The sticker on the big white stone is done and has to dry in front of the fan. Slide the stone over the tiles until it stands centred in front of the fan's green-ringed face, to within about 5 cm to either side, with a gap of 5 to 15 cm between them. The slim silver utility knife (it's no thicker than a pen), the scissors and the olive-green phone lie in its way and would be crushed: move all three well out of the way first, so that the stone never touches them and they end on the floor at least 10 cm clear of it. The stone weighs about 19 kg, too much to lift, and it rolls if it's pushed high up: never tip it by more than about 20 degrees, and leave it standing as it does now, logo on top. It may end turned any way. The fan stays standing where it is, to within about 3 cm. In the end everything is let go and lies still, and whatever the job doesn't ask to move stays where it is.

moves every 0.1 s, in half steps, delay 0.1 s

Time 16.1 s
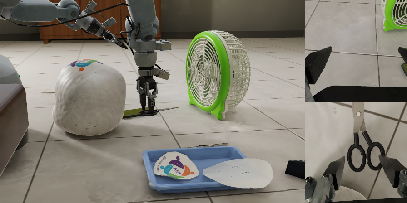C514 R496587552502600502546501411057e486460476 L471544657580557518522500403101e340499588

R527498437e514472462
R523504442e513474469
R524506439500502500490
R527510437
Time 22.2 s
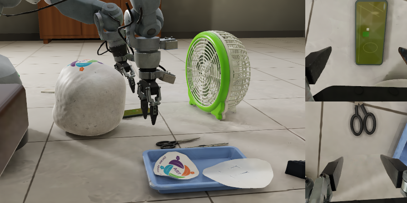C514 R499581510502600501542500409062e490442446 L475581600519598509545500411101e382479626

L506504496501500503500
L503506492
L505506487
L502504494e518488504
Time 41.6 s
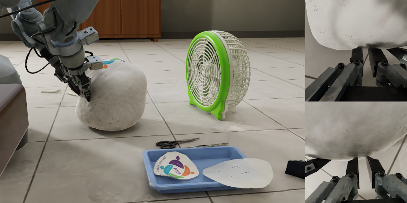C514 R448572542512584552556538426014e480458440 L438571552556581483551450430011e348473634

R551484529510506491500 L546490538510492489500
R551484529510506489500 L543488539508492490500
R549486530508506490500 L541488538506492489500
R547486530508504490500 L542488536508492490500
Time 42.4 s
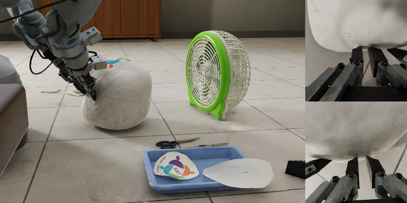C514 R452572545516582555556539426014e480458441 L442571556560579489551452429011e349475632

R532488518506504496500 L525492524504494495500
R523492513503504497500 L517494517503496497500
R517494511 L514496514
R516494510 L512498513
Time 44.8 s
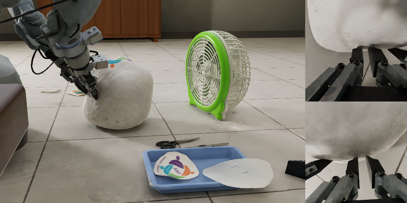C514 R453572546517581555555539426014e480459441 L443571556560579489551452429011e349475632

R541482523507504492500 L535486532505494491500
R541484523507504492500 L535486532507494492500
R542484524507504492500 L537486533507494492500
R542484524507504492500 L537486533505494491500
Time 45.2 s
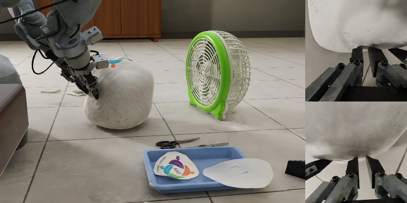C514 R454571546518581556555539426014e480459441 L444571557560579491551453428011e350475632

R544484525507506492500 L539486533505494491500
R544484525507506492500 L538486535506494489500
R545484527507506492500 L540486536506492489500
R547484528507506492500 L542486536508492490500
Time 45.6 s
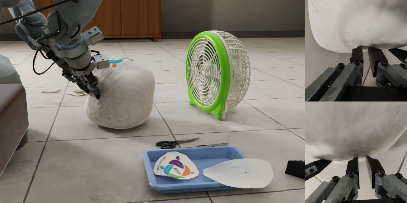C514 R455571547519580557555539426014e480459441 L445571558561578492551453428011e350475632

R545484527507504492500 L540486536508494490500
R545484527508504490500 L540486536505494491500
R547484528508506490500 L540486536505492491500
R549484528508506490500 L544486537508492490500
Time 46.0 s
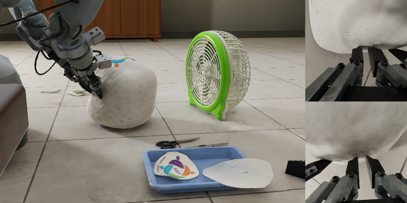C514 R457571548520579557555540426014e480459442 L447571559563578494551453428011e351476631

R549482528507506492500 L543486539508492490500
R551482529507506492500 L543486539508492490500
R551482529507504492500 L545486540508492490500
R553482530508504490500 L544486542508494490500
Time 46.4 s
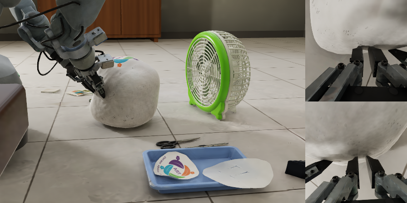C514 R459571550522578558554540426014e480460443 L450571561564577497551454428011e351477630

R554482532508506490500 L546486542508494490500
R554482532508506490500 L548486545507492492500
R556482533509506493500 L548486545505492491500e501504496
R557482531507504492500 L548484545505494491500e499502497
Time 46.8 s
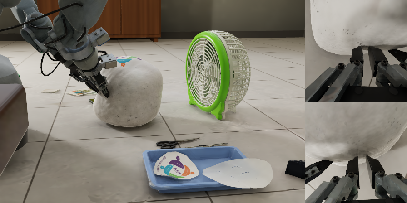C514 R463571552523577559554540426014e480460444 L453571563565576499552454428011e353478630

R555482530507504492500 L546484544505494491500
R551482529506504494500 L544486542505494491500
R551482529505504493500 L543486539505494493500
R551482529505504493500 L543486539505496493500
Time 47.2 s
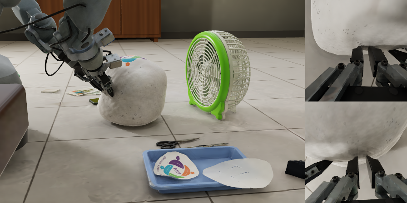C514 R466571555524576560554541427014e481460445 L456571566566575500552454428010e352478630

R553482530505504493500 L544486542505496493500
R555480530505504493500 L546484544505494493500
R557480531505504493500 L546484544505494493500
R557480531506504494500 L546484544505496493500
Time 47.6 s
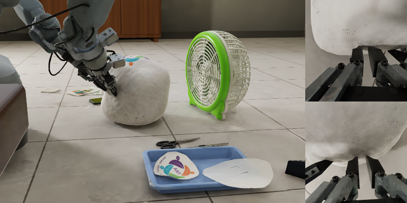C514 R469571557524577560554540426014e481460446 L459571568566575500552454428010e354478630

R555480530506504494500 L546484544505496493500
R500500500500500500500 L500500500500500500500
R500500500 L500500500500500500500
R497498497 L491504490
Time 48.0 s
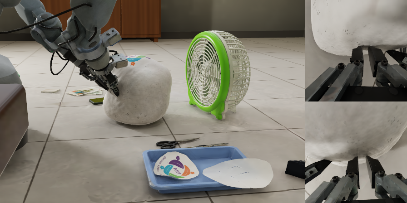C514 R470572558523577560554541427014e482460447 L460570568567574500551454428010e354478630

R497498497 L490504492
R497498497 L490504492
R497500497 L491504490
R497500497 L491504490
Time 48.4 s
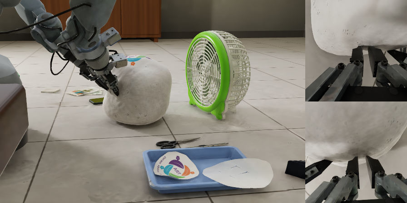C514 R470571558524576560554541427014e482460446 L460571568567574500551454428010e354478630

R497500497 L490504492
R497500497 L493502491
R497502497 L496502494
R496502499 L497502497
R496502499
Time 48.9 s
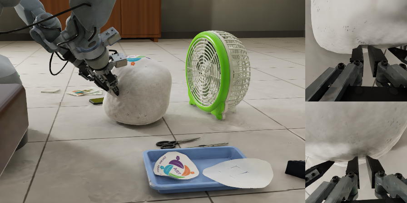C514 R470571558524576560554541427014e482460446 L459571568566575500552454428010e354478630

hold
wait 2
R509496503503502499500 L510494508503498499500
R522488510504504495500 L519488518503496497500
R529486513505504493500 L523484523504496495500
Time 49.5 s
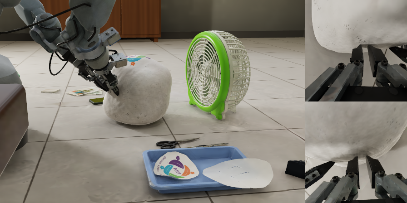C514 R470571558524576560554541426014e482460446 L460571568566575500552454428010e354478630

R534482517505504493500 L523486525504498495500
R534482517505504493500 L522488523504498495500
R534482517505504493500 L522488523504498495500
R536482517504502495500 L522488523504498495500
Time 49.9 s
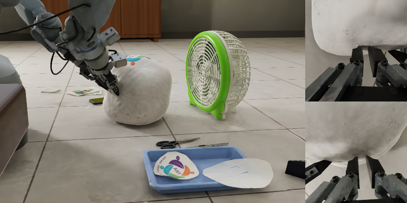C514 R470571558525576560554540426014e481460446 L460570569567575501552454428010e354478630

R537482520504502495500 L523488523504498495500
R539482521506504494500 L525488524504498495500
R539482521506504494500 L527488527504496495500
R541482521506504494500 L528488527504496495500
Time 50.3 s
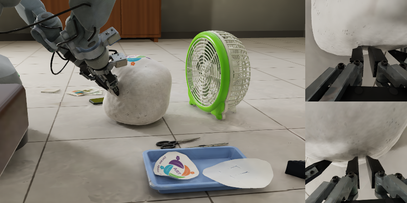C514 R470571558525576560554541426014e482460446 L460570568566575500552454428010e354478630

R545482523505504493500 L530488530504496495500
R546482525505504493500 L531486532504496495500
R548480526505504493500 L533486533504496495500
R552478527507504492500 L536486536505496493500
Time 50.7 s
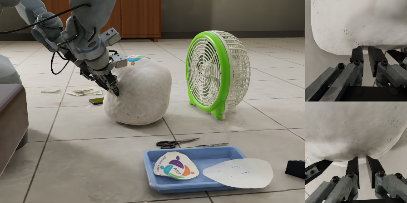C514 R470572558524577560554541426014e482460447 L461571568566575500552454428010e355478630

R556478529507504492500 L539486540505496493500
R559476530507504492500 L540484542505496493500
R559476530505506491500 L542484543505496493500
R561474531505506491500 L543482545505494491500
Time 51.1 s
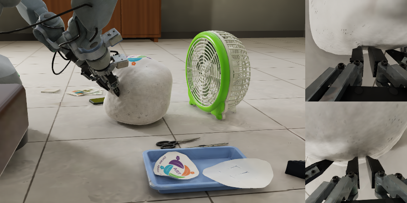C514 R471572559523577560554541427014e482460447 L461571568565576499552454428010e355478630

R563474531507506492500 L542482547507494492500
R565474532508506490500 L544482548506494494500
R565474532508506490500 L544482548505494493500
R565474532506506489500 L544482550505494491500
